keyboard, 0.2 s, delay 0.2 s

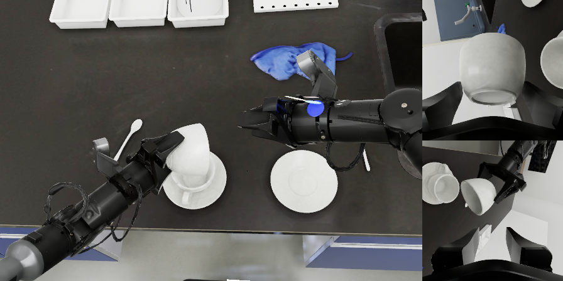R 27 539 285, -86 45 24, -48 -87 -9, 40. L -118 637 285, 63 30 72, -28 95 -14, 85. Camera 853, -7 90 43, 100 7 0

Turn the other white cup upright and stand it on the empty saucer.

R> a1 r2 w1 j1 x1 L> d18 r16 s5 i2 l5 x40
